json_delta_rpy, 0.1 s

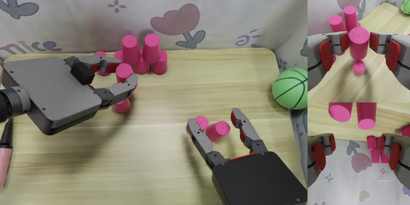R 403 -179 131, 80 16 -58, -19 98 0, 106. L 520 59 188, 49 -55 -68, -75 -66 0, 44. Camera 274 4 707, 30 -4 -95, -3 -100 3

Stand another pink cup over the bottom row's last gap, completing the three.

{"right": {"position": {"x": -13.9, "y": -13.2, "z": -0.8}, "rotation": {"roll": 0.4, "pitch": 0.1, "yaw": -2.3}}, "left": {"position": {"x": 22.2, "y": 17.3, "z": -1.7}, "rotation": {"roll": 0.2, "pitch": 0.2, "yaw": -0.5}, "grip": 0.41}}
